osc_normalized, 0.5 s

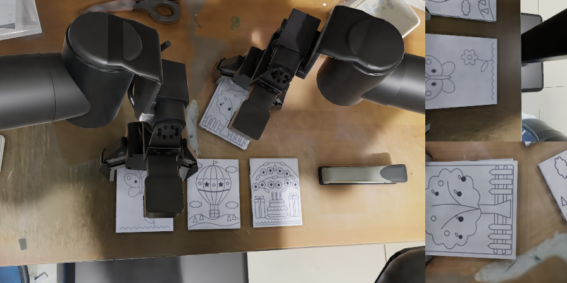R 369 -65 -5, 0 0 -100, 47 88 0, 94. L 210 117 17, -37 1 -93, 2 100 0, 105. Camera 147 200 706, 17 -27 -95, -4 -96 27

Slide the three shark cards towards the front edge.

[-0.012, 0.122, 0.003, -0.008, 0.006, 0.149, -0.99, 0.000, 0.000, 0.000, 0.000, 0.000, 0.000, -1.00]
